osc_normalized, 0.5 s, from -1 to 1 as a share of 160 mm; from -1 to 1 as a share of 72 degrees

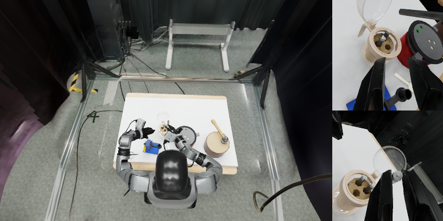R 343 22 223, 81 56 -19, 53 -55 65, 11. L 335 121 191, 49 -71 -50, -57 -70 44, 26. Camera -124 22 1224, 50 1 -87, 2 -100 0

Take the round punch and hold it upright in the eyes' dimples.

[-0.088, -0.091, -0.025, -0.089, -0.408, 0.168, 1.00, 0.012, -0.331, 0.235, -0.354, 0.229, -0.133, 0.22]
